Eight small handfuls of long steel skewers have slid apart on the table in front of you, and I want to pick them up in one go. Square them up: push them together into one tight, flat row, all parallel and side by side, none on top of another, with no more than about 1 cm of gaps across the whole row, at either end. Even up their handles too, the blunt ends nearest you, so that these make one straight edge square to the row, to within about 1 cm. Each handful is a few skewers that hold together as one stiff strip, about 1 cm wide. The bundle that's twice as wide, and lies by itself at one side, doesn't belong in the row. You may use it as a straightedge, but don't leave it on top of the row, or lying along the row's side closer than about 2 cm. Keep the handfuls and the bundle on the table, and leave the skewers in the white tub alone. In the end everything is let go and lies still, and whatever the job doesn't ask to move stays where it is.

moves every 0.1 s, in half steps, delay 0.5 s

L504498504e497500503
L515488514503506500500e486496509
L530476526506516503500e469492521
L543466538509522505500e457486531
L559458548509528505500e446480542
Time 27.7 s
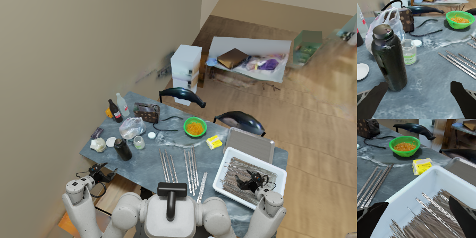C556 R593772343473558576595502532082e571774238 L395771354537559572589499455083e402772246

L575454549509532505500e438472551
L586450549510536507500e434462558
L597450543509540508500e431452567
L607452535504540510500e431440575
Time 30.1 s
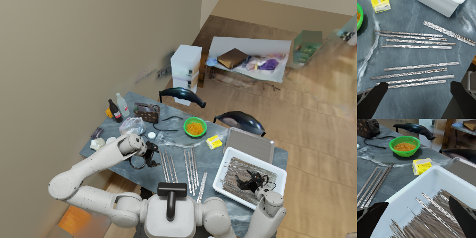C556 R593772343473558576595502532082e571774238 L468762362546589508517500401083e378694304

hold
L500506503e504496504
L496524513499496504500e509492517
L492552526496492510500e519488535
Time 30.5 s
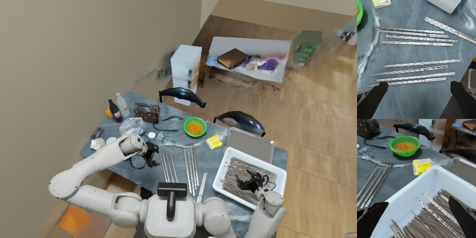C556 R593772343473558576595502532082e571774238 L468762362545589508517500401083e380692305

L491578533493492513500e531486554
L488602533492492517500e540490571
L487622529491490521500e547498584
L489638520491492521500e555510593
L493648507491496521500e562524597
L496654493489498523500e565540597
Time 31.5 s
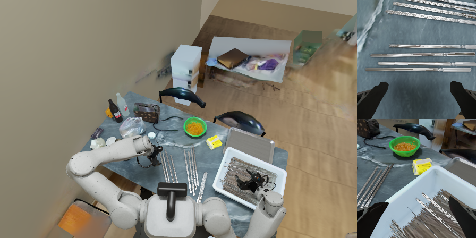C556 R593772343473558576595502532082e571774238 L465797373526596508527500404083e394692328

L512578464496504507500e538548536
L505548477e523532519
L503520489e509514508
L499506499
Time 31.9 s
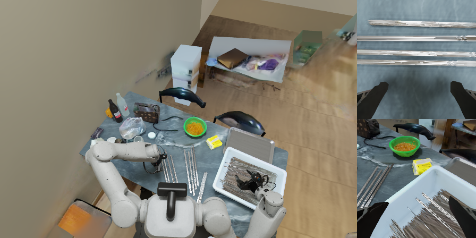C556 R593772343473558576595502532082e571774238 L465826370512599504527501404083e406702343

hold
hold
hold
L500504503
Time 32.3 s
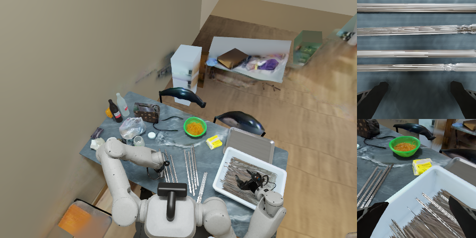C556 R593772343473558576595502532082e571774238 L467836365509600502525500403083e412709349

L500506500
L500504500
L500504500e520488505
L500506500e524486506
L497504503
L500504503
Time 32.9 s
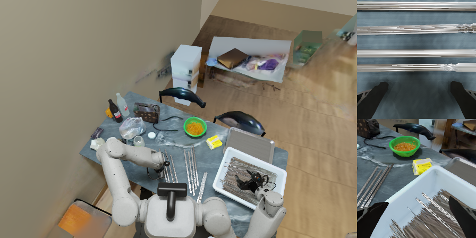C556 R593772343473558576595502532082e571774238 L466837365509600502526500403083e413709350

L501504501
L501506499
L500506500e520490505
L500506500e524488506
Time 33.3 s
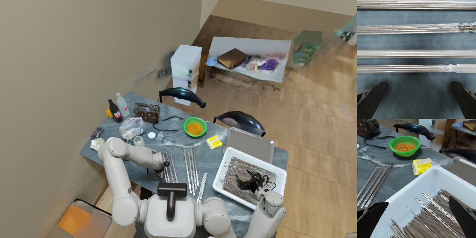C556 R593772343473558576595502532082e571774238 L466838365509600502525500403083e415708350

L497502503
L499502501
L499504501
L500500500
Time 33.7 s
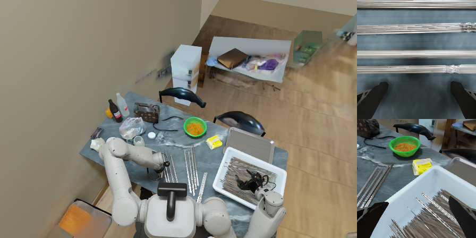C556 R593772343473558576595502532082e571774238 L467839365509600502526500403083e416708351

hold
L500498500
hold
hold
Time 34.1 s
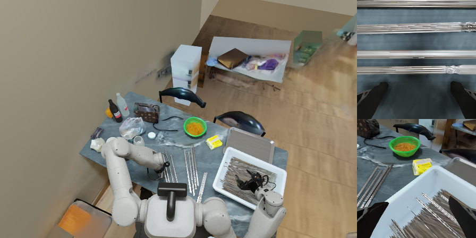C556 R593772343473558576595502532082e571774238 L467839365509600503526500403083e419707351

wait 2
L503498500
L504496501
L516496504
L527498506500504500500
L531500508e538494509
L531502505500504500500e541494509
L528500508
L531498508500504500500
L528500505
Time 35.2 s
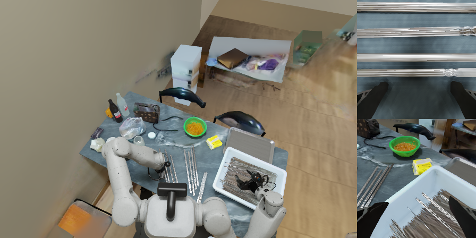C556 R593772343473558576595502532082e571774238 L469838365509600502525500403083e421707352

L528500505500504500500
L528500505500506500500e538494503
L533500506500506497500e542492502
L528500508500506500500
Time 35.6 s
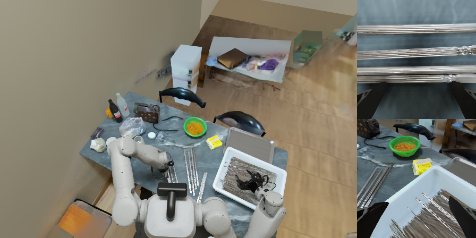C556 R593772343473558576595502532082e571774238 L475839366508600502522500403083e427706353

L528500508500506500500
L533500506
L533500506501506499500
L524500504e532494498
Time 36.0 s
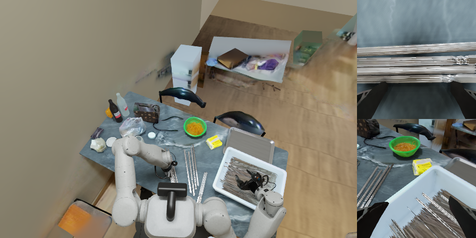C556 R593772343473558576595502532082e571774238 L481839367509600501519499402083e433707354

L524500504e535492498
L523498508501506501500
L530498509500506500500
L534498508500506500500
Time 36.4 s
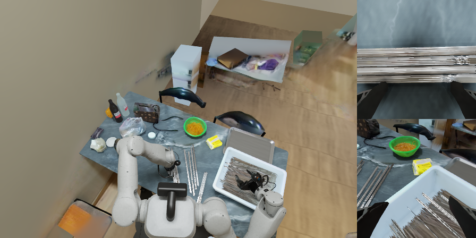C556 R593772343473558576595502532082e571774238 L486839368509600501516500401083e438706354

L536500506501506499500
L533500503501506499500e537498496
L530500503500506500500e539496493
L521498507
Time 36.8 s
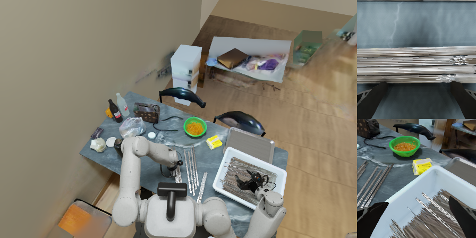C556 R593772343473558576595502532082e571774238 L491839369508600501512500401083e445706354

L519498507
L520500505
L517500502
L501466499e507464487
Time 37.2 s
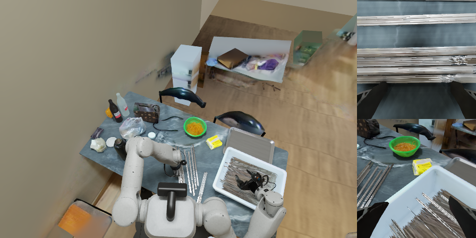C556 R593772343473558576595502532082e571774238 L497839369509600500509500400083e449707354

L491432497e492434479
L492448506
L500480506
hold
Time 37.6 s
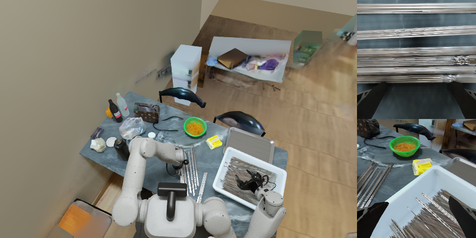C556 R593772343473558576595502532082e571774238 L500839370508600501508500400083e452705353

hold
hold
hold
hold
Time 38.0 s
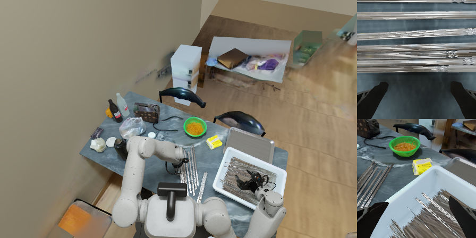C556 R593772343473558576595502532082e571774238 L498830370509600501508500400083e452699351

L504502504e504504501
L517506514501500501500e514514502
L537514525502502504500e531528505
L559520528502502504500e547542503
L576522531504502504500e557550501
L590520522e561556497
L601518513499500501500e562560493
L601514504499498501500e562560487
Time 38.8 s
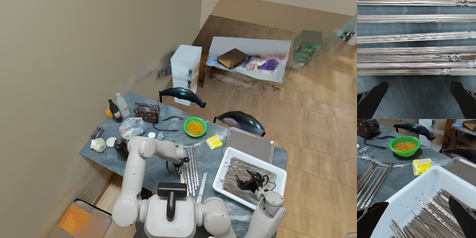C556 R593772343473558576595502532082e571774238 L503832374507600501508501400083e457703351

L599510495500496497500e555554483
L587506486498496496500e546546483
L566504486e535536484
L542502490497498497500e522524488
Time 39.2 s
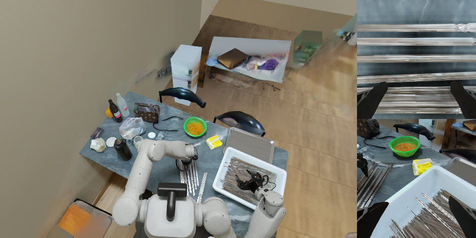C556 R593772343473558576595502532082e571774238 L521835379504600502509502400083e467713350

L518502495e510512496
L504502501
hold
hold
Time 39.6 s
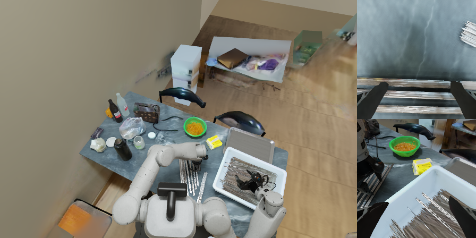C556 R593772343473558576595502532082e571774238 L535835377505600501512501401083e475720348

hold
hold
hold
L500508500
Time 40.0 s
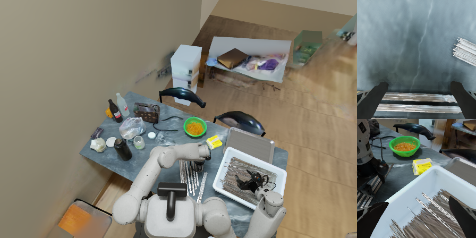C556 R593772343473558576595502532082e571774238 L537835376506600500512500401083e477722347

L497518500
L493518499
L490514499
L480508498
L472504495e492480503
L469498495e490474504
L465498499
L473498499
